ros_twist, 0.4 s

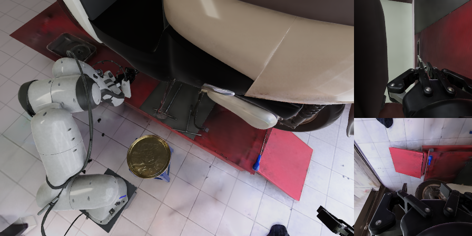R 352 -394 729, 48 0 -88, 2 100 1, 89. L 661 646 406, 96 -14 -23, -23 2 -97, 16. Camera 179 47 1296, 34 20 -92, 52 -86 0

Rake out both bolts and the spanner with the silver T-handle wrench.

right_twist: {linear: {x: 0.000, y: 0.000, z: 0.000}, angular: {x: 0.00, y: 0.00, z: 0.00}}
right_gripper: {position: 0.089}
left_twist: {linear: {x: -0.185, y: -0.002, z: 0.049}, angular: {x: -0.01, y: 0.17, z: 0.00}}
left_gripper: {position: 0.000}
